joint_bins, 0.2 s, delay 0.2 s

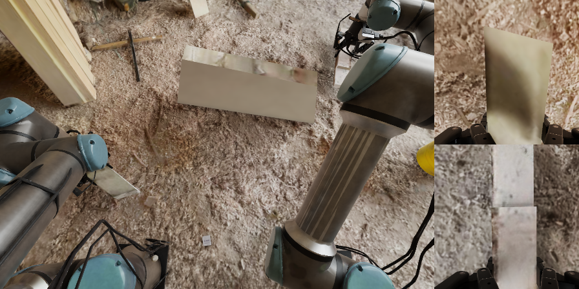R joints 68 -36 52 -105 -90 -9, 807 -460 49, -1 1 -100, 23 97 1, 50. L joints 100 -97 137 -119 -101 135, 278 410 70, -15 -21 -97, 83 -56 0, 61. Camera 95 31 764, 39 2 -92, 3 -100 -1

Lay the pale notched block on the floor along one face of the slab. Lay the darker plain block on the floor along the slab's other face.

128 128 128 128 128 128 28 128 128 128 128 128 128 61
